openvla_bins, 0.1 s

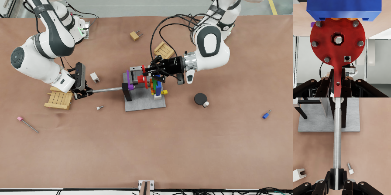R -306 -31 823, 35 28 89, 12 93 -34, 26. L -6 -117 716, -96 17 21, 10 94 -32, 17. Camera 932, -2 -34 -94

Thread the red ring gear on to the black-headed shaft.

128 128 128 128 128 128 0 128 129 130 128 128 128 0
